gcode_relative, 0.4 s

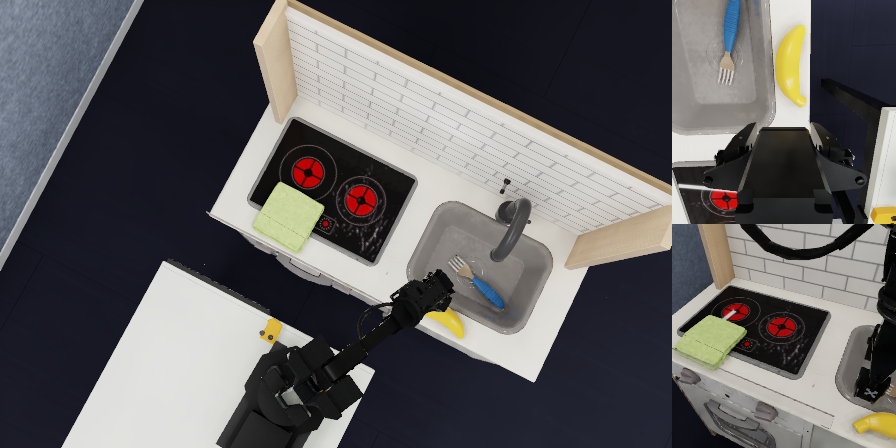R 267 -122 104, 0 1 -100, -100 -1 0, 55. Camera 147 0 1445, 11 6 -99, 50 -86 1

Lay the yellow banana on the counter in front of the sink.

G91 G1 X-0.4 Y-0.3 Z0.3 A0.0 B0.0 C0.0 S55.4
